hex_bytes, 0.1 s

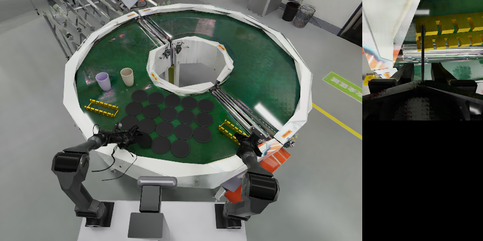R 387 905 485, 42 70 57, -72 -13 68, 24. L -211 940 523, 56 72 41, -58 69 -42, 45. Camera 1011, 2 83 56, 100 -3 0

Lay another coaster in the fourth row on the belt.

80C7FF83680C80E7FCB8D8008127F68037EF8022E9
